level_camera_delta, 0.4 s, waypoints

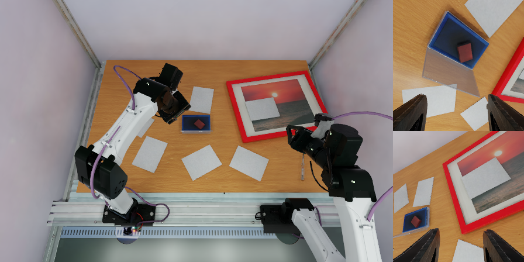R 332 627 284, -17 58 80, 89 44 -13, 37. L -53 696 386, 29 93 23, 77 -36 53, 50. Camera 891, 1 91 41, 100 -1 0

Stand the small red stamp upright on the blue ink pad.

R541484474517518512499 L544559530461487509499
